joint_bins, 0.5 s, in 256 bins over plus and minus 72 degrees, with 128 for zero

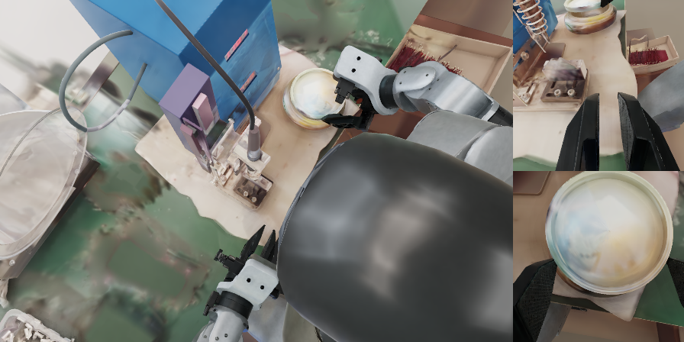R joints 40 -23 -28 -49 22 55 28, 131 -247 48, 62 11 -78, 14 -99 -2, 78. L joints -57 62 -123 -17 -19 -31 20, 108 2 56, 13 -93 -33, -98 -7 -18, 12. Camera 98 51 718, 11 -18 -98, -85 -53 0

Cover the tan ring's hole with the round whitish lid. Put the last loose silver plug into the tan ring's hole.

127 128 131 133 127 125 126 232 128 128 128 128 128 128 128 36
